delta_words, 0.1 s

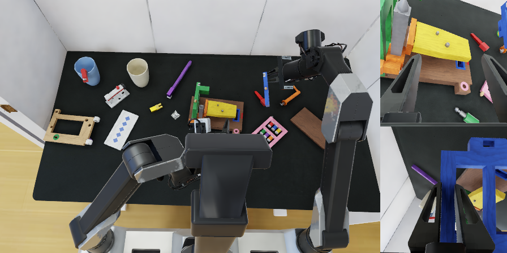R 264 810 525, -48 82 31, 7 38 -92, 17. L 80 842 372, 27 30 92, 91 -39 -14, 69. Camera 968, -1 92 39, 100 1 0

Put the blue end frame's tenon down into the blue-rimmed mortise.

R left 42 down 13 near 21 tipnear 11 cw 3 tipleft 10 close 17 L right 0 open 1
